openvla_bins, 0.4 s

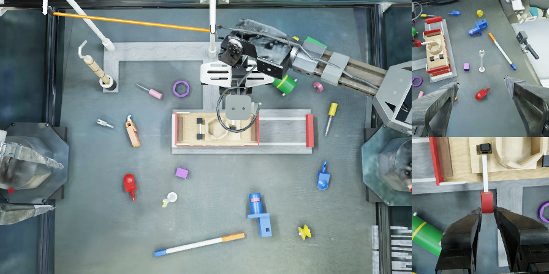R 66 -101 778, 2 36 93, -100 -1 2, 14. L -252 81 536, 81 22 54, -21 97 -8, 58. Camera 857, -2 -8 -100

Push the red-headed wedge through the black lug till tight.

128 128 127 128 128 128 0 128 128 128 128 128 128 255
